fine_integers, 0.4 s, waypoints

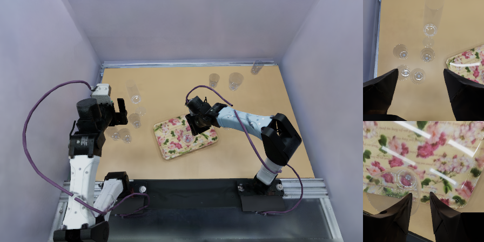R 257 -28 82, 32 29 -90, 47 -87 -12, 31. L 256 308 278, 88 -2 -48, -2 -100 0, 82. Camera -160 35 948, 48 1 -88, -1 -100 -1
25719,-2753,8232,-27904,-6679,-5678,3062,25620,30768,27763,26912,-252,15951,8153

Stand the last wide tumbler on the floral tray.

29946,-7485,18980,-26953,-6515,-7369,3130,25620,30765,27763,26911,-253,15951,8212
